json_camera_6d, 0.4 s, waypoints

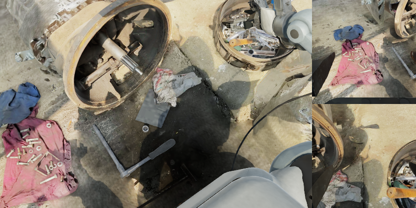R 273 -306 1062, -46 -33 82, 84 -47 28, 101. L -423 316 745, -15 -61 77, 98 -19 4, 101. Camera 1343, 0 -26 -96
{"right": {"position": [0.273, -0.306, 1.062], "rotation": [-0.291, -0.821, -0.491, 0.838, -0.466, 0.284], "gripper": 0.101}, "left": {"position": [-0.423, 0.316, 0.745], "rotation": [-0.119, -0.767, -0.631, 0.982, -0.186, 0.041], "gripper": 0.101}}

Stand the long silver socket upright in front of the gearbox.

{"right": {"position": [0.373, -0.275, 1.178], "rotation": [-0.242, -0.949, -0.202, 0.969, -0.248, 0.003], "gripper": 0.101}, "left": {"position": [-0.423, 0.316, 0.745], "rotation": [-0.119, -0.767, -0.631, 0.982, -0.186, 0.041], "gripper": 0.101}}
